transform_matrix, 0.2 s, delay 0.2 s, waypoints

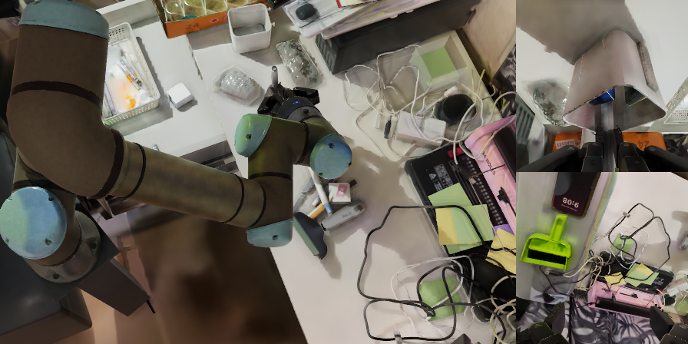R 378 -368 433, 47 1 -88, 0 100 1, 88. L 539 254 99, 25 71 -65, -94 34 1, 13. Camera 115 -175 1371, 21 24 -95, 76 -65 0
right matrix: -0.882 -0.001 0.472 0.378 0.006 1.000 0.013 -0.368 -0.472 0.015 -0.882 0.433; gripper: 0.088
left matrix: -0.234 -0.939 0.253 0.539 -0.609 0.345 0.715 0.254 -0.758 0.013 -0.652 0.099; gripper: 0.013

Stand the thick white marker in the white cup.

left matrix: -0.232 -0.941 0.248 0.539 -0.612 0.339 0.715 0.253 -0.756 0.014 -0.654 0.095; gripper: 0.000
